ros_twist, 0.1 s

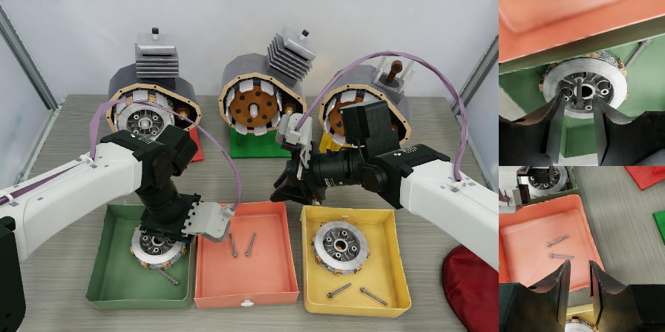R 359 -49 171, 18 86 -47, 98 -21 0, 18. L 320 164 70, -3 -16 -99, -97 23 -1, 31. Camera 4 0 709, 60 1 -80, 2 -100 0

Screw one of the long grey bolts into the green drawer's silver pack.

right_twist: {linear: {x: 0.000, y: 0.000, z: 0.000}, angular: {x: 0.00, y: 0.00, z: 0.00}}
right_gripper: {position: 0.018}
left_twist: {linear: {x: 0.002, y: -0.004, z: 0.001}, angular: {x: 0.00, y: 0.00, z: 0.00}}
left_gripper: {position: 0.032}
